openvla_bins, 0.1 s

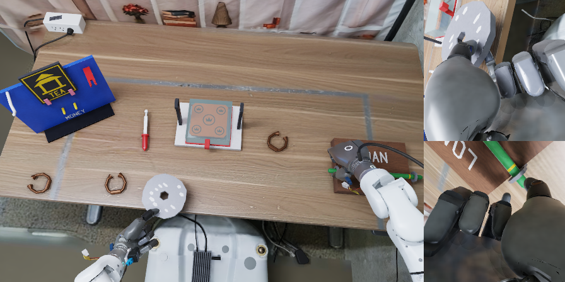R 381 80 1006, 25 39 88, -8 92 -39, 30, tips -61 -144 231, -59 -183 231, -28 -136 138, -7 -141 132, 7 -153 121. L -163 209 975, 76 -56 32, -5 44 89, 11, tips -60 156 217, -60 177 218, -32 148 126, -15 158 120, 5 161 111. Camera 1036, 0 -39 -92

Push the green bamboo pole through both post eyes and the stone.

127 131 134 128 128 128 87 128 128 128 128 128 128 128 128 128 128 128 128 128 128 128 131 115 128 146 123 142 0 128 128 128 128 128 128 128 128 128 128 128 128 128 128 128
